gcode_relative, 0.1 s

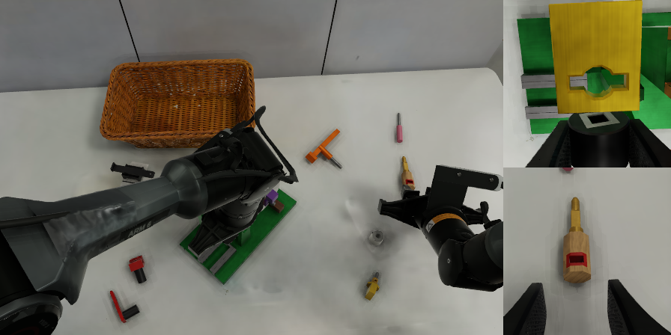R 305 -309 50, 77 -15 -61, -19 -98 -1, 35. L 253 29 101, 13 13 -98, 70 -72 0, 31. Camera -1 15 684, 52 -4 -85, -9 -100 0

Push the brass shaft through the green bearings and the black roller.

T1 G91 G1 X0.0 Y0.0 Z0.0 A0.0 B0.0 C0.0 S34.3
T2 G91 G1 X1.2 Y-1.8 Z-1.6 A-0.3 B-0.3 C0.1 S0.0
